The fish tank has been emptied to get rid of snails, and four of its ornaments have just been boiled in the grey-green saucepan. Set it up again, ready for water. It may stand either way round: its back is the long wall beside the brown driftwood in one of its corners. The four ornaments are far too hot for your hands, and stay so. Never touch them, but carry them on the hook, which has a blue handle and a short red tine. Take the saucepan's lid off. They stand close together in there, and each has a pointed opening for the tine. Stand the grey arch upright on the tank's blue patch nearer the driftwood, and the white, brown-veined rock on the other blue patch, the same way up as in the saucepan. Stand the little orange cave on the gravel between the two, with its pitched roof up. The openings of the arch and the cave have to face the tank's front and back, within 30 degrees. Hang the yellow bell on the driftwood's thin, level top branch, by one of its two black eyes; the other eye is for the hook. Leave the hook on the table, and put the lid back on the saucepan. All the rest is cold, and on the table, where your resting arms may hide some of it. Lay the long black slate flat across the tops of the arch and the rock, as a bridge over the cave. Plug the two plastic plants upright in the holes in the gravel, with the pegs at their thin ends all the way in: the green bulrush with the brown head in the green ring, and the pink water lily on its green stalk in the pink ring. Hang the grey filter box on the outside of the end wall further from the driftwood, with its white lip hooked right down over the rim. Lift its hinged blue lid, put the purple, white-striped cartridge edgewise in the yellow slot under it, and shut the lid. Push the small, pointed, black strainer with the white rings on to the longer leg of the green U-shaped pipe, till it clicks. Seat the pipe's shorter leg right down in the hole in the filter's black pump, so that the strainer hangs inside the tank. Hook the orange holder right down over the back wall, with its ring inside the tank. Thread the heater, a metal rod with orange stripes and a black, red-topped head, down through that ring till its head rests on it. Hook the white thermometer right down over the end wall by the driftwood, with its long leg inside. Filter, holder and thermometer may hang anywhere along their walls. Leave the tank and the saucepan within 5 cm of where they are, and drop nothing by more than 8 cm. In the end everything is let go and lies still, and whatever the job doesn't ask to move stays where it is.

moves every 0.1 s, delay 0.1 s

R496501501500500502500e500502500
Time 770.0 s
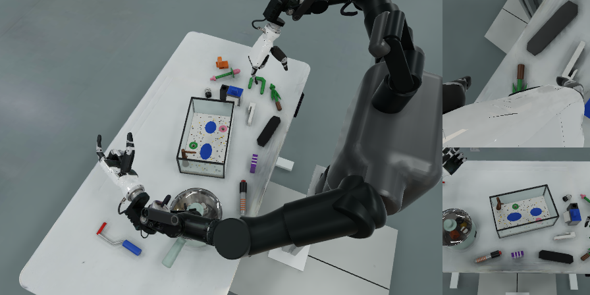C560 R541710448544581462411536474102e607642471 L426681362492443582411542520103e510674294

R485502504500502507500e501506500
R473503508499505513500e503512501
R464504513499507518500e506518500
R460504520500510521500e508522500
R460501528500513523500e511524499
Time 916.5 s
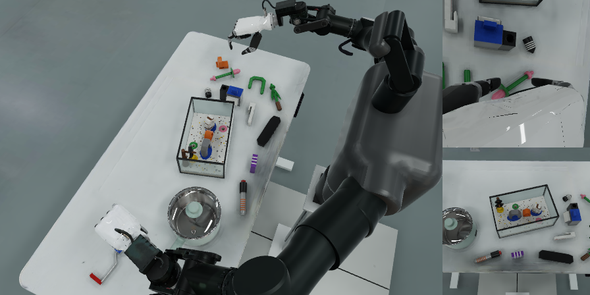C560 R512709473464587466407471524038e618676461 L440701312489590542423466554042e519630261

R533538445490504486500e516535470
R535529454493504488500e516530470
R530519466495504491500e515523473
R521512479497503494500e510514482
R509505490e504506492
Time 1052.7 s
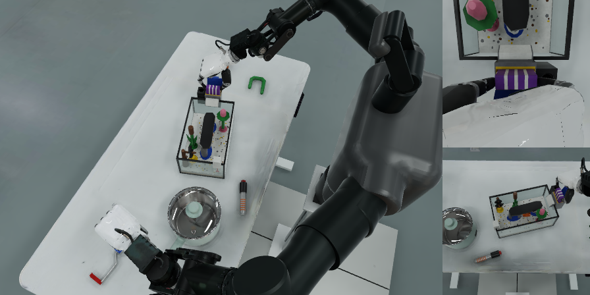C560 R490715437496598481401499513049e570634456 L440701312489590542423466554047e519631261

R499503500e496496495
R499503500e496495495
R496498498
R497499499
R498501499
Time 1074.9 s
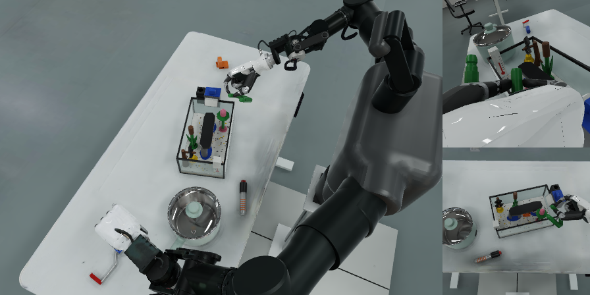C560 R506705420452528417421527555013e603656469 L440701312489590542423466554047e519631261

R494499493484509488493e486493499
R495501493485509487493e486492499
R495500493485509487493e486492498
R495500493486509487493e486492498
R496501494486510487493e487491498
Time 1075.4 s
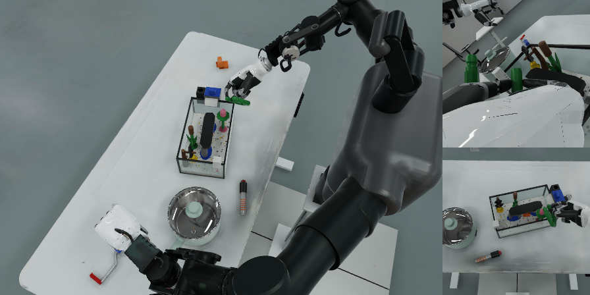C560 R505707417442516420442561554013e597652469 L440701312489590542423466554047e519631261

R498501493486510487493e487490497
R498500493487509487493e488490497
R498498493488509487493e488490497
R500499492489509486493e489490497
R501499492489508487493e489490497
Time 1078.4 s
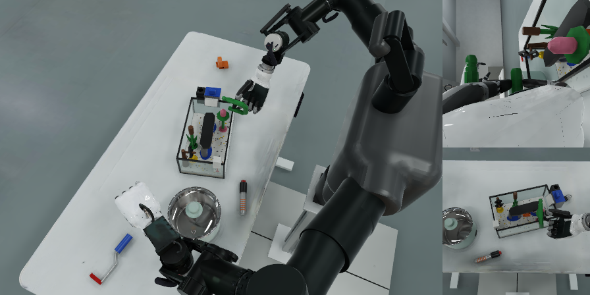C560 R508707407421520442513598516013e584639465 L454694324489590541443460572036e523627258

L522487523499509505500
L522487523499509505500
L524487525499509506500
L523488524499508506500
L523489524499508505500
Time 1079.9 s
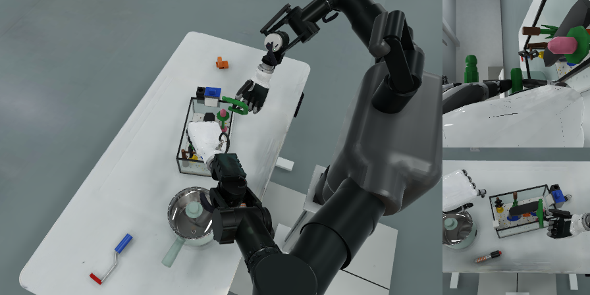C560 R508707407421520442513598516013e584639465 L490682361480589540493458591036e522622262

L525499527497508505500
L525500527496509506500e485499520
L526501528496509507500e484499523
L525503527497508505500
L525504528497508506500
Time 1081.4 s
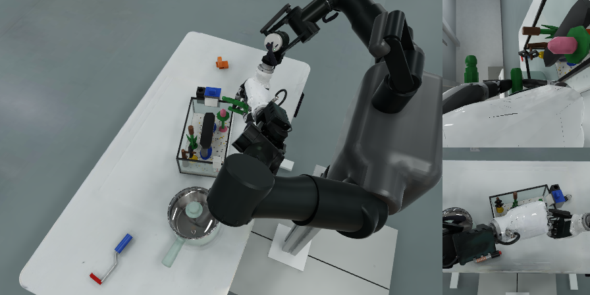C560 R508707407421520442513598516012e584639465 L519687393467587536535476591036e508617299

L503506507499502501500
L502505506499502502500
L503505505
L503506505499502501500
L502505505499502501500
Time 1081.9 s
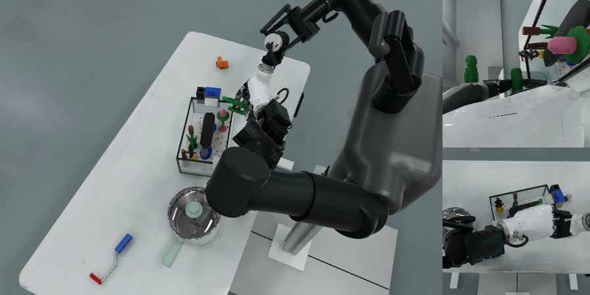C560 R508707407421520442513598516012e584639465 L520689397466587535539479590036e507619303

L501503502
hold
hold
hold
L498508503500499501500
L496514505
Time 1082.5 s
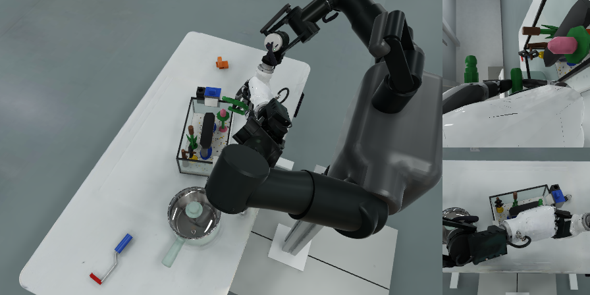C560 R508707407421520442513598516012e584639465 L520690398466587535540479589036e507620305

L498515505499499501500
L498511504
L498509504
L497508503e496512500
L497507503e496513498
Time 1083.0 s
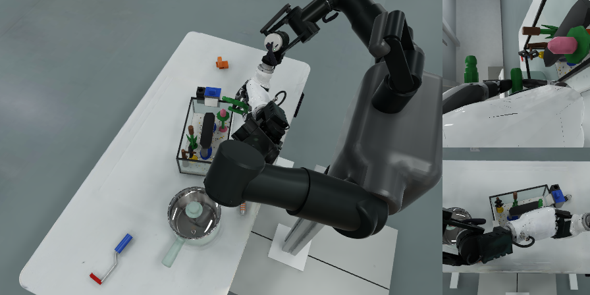C560 R508707407421520442513598516012e584639465 L519696400464587534539481590036e506624309

L497507502
L497506502
L499505502
L499503501500500500467
L500501501500500500467
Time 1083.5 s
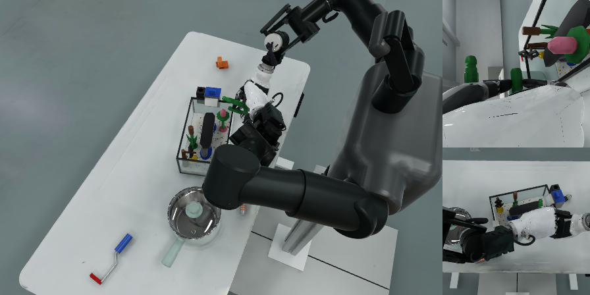C560 R508707407421520442513598516012e584639465 L518699401464587534539481590025e505628309

L500500500500500500491
L500500500500500500491
L500500500500500500491
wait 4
R500500500499500499527
R500500500499500499527
R500499500500500500516
hold
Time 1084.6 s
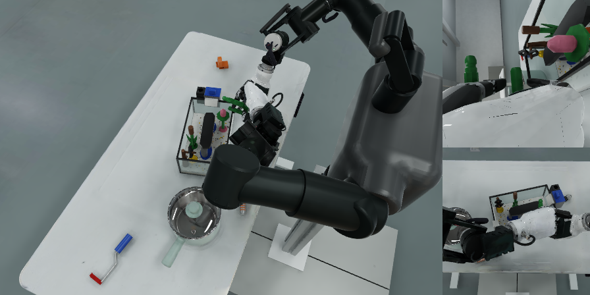C560 R508707407421520442514598515026e585639465 L518699401464587534539481590015e505628310

hold
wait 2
R504499505
R509498508
R511497510
R511497510
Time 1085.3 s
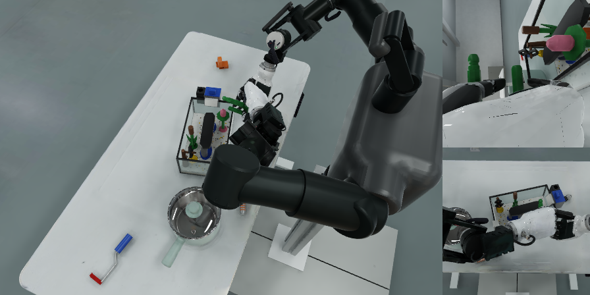C560 R510707409421520442514598515027e587638466 L518699401464587534539481590015e505628310

R511497510e510486502
R512497509e510485501
R501492511502497503513
R497497514504494503513
R495499516505494503508
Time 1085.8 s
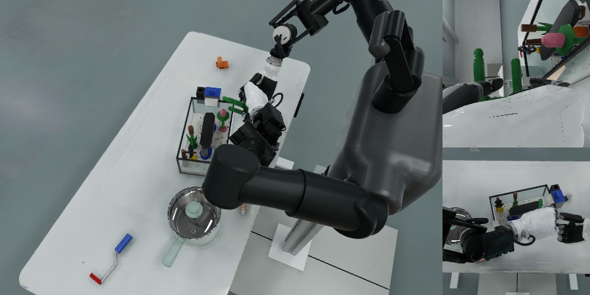C560 R515706413423520440512598517034e591633467 L518699401464587534539481590015e505628310

R497499510503496502500
R496500510504494503500e495491496
R496501513507491504500e492489495
R492497512508489505500
R493499512507489504500
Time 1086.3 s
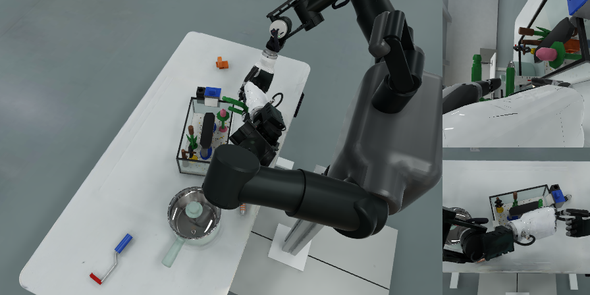C560 R514706420430523432505596528037e590630466 L518699401464587534539481590015e505628310

R494502512507490504500
R495502512507490504500
R495502511507490504500e489490492
R494502512507490504500e487488490
R490497509507489505500
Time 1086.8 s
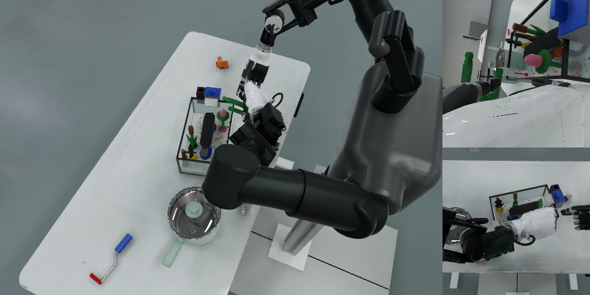C560 R512708428442529424493592540037e586628464 L518699401464587534539481590015e505628310

R492501510507489504500
R494503511507489504500
R496504510507491504500e489493491
R496505511507491503500e487492489
R490499508508488505500
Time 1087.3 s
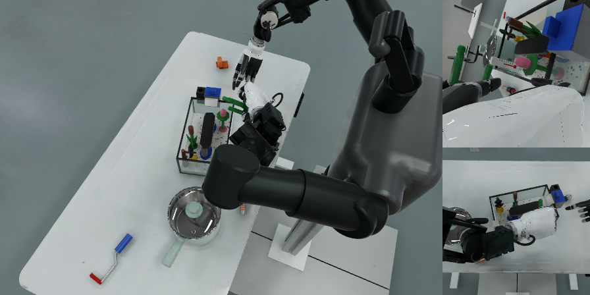C560 R509709434454535419479585549037e581625460 L518699401464587534539481590015e505628310

R492501509508490504500
R494504509507490504500
R494505510508488505500
R496506508507491503500e488496489
R496506508507491503500e487496488
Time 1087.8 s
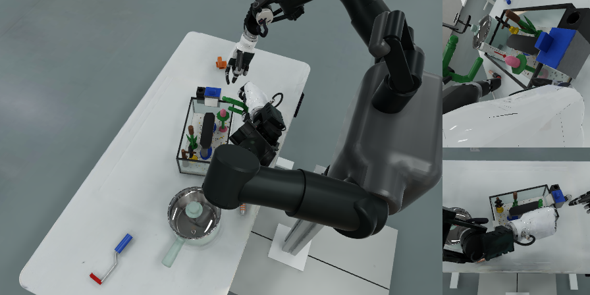C560 R506710440466544417463575555037e577625457 L518699401464587534539481590015e505628310

R490501506508487505500
R493502507506490504500
R495506508507491503500
R496508510509489504500
R496506506506491503500
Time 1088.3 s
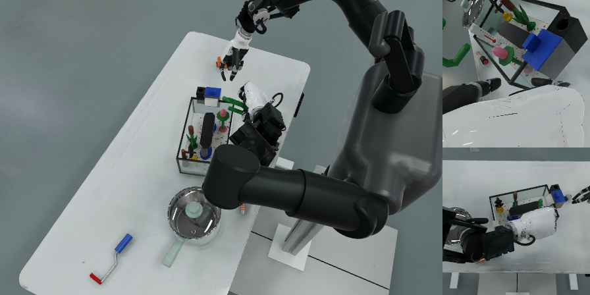C560 R503711445478554419448564556037e572625454 L518699401464587534539481590015e505628310

R496506506506491503500
R494508509509488504500
R496507506507491503500
R496507505507491503500
R494508508509489504500
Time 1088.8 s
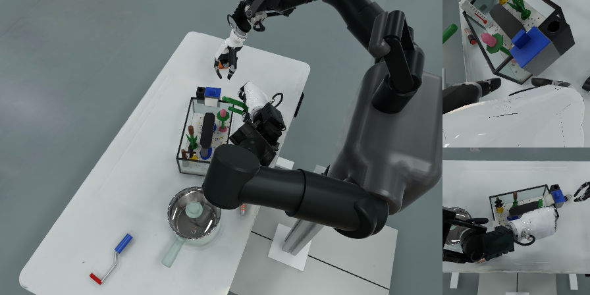C560 R500714449488563424434552554037e569627452 L518699401464587534539481590015e505628310

R495507505506492503500
R496508504507491503500
R494509507510488504500
R495506503506492503500
R495508504506492503500
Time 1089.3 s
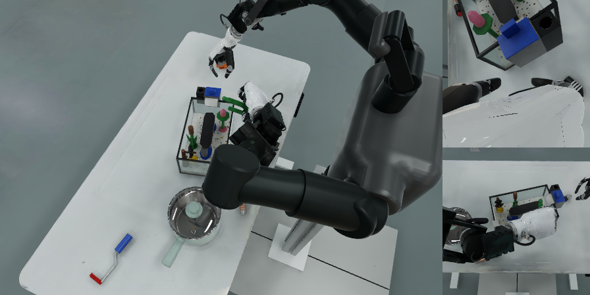C560 R497716453496574432422540548037e567629451 L518699401464587534539481590015e505628310

R494510507510488504500
R496508503507492502500
R496508502506492502500
R494510505510488504500
R496508502507492503500
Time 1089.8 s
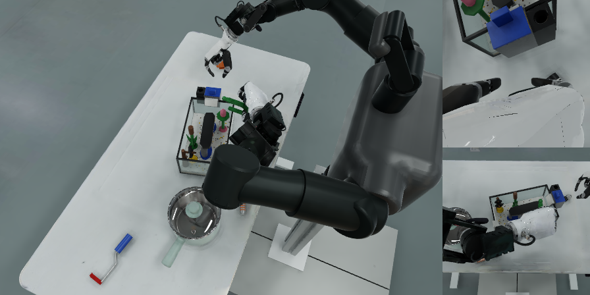C560 R494719456502583444412528539037e564631449 L518699401464587534539481590015e505628310

R495508501506491503500
R494511504510488504500
R496509501507492502500
R497510500506491502500
R494512503510488504500
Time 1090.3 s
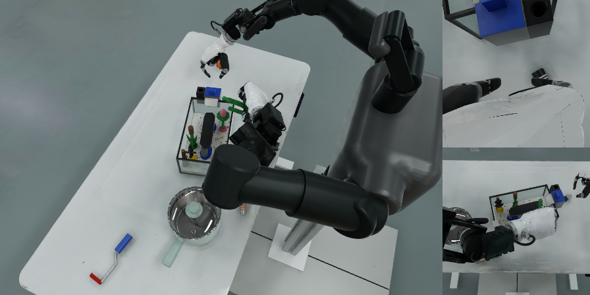C560 R490722458505590457405518527037e562633447 L518699401464587534539481590015e505628310

R497510500506492502500
R497509499506492502500
R495512502510489504500
R496510499507492502500
R497510498506493501500
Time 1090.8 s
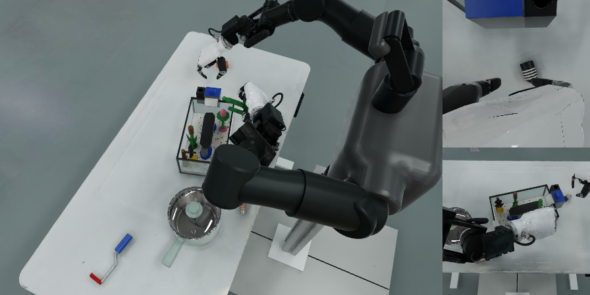C560 R487726460505596472401509512037e560636445 L518699401464587534539481590015e505628310

R496511500507491502500
R497512499507491503500
R499509499504494501500
R500508498503495500500
R499509499505494501500
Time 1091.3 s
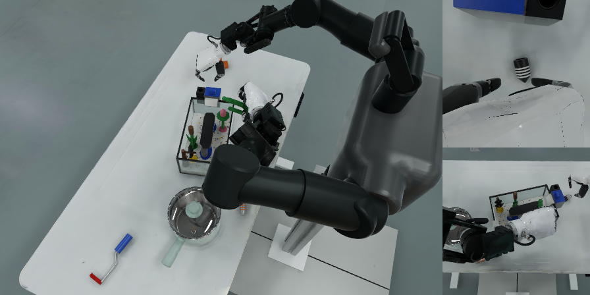C560 R485730460504598483400504500037e558639443 L518699401464587534539481590015e505628310

R499510498505494502500
R499509498505495501500
R500509499504495501500
R500506499502497501500
R502506499502498500500
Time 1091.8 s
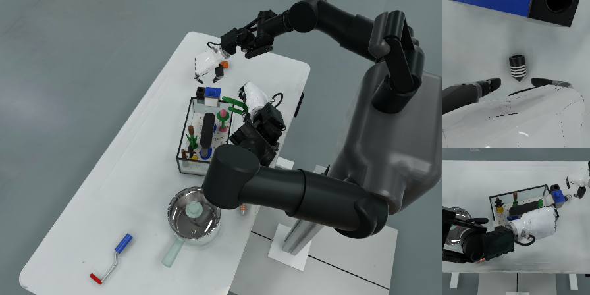C560 R484733460502600491400501492037e557642442 L518699401464587534539481590015e505628310

R501507499502497500500
R501508498502497500500
R501507499502498500500
R501506499502498500500
R501506499
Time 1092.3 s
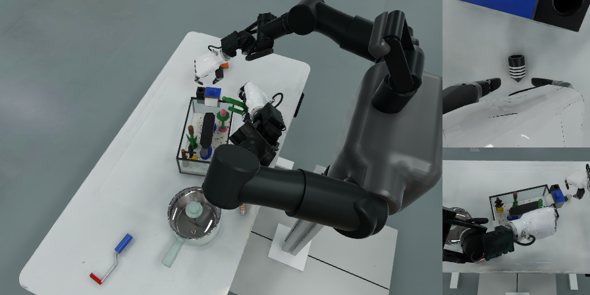C560 R484735460501600494401500488037e557643441 L518699401464587534539481590015e505628310

R501505499501498500500
R501505499502498500500
R501505499
R501505499501498499500
R501505499501498500500
